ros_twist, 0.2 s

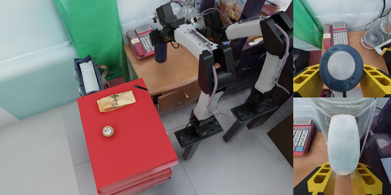R 474 -78 112, 78 3 -63, 4 -100 0, 25. L 432 149 208, 64 -7 -76, -8 -100 2, 63. Camera -241 468 916, 48 -16 -86, -38 -92 -4

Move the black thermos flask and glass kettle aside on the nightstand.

right_twist: {linear: {x: 0.012, y: 0.016, z: 0.026}, angular: {x: 0.04, y: -0.04, z: 0.06}}
right_gripper: {position: 0.064}
left_twist: {linear: {x: 0.036, y: -0.029, z: 0.011}, angular: {x: 0.01, y: -0.07, z: -0.08}}
left_gripper: {position: 0.057}
